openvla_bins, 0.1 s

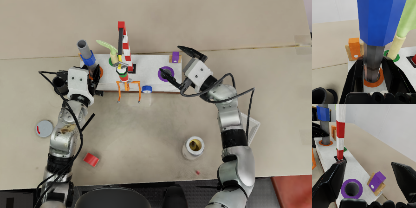R 43 -116 838, -75 -59 30, 62 -78 1, 70. L -175 -102 878, 18 -82 54, 98 17 -6, 26. Camera 924, 0 -29 -96

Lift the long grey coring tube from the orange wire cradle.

128 128 128 128 128 128 211 128 128 129 127 128 128 0
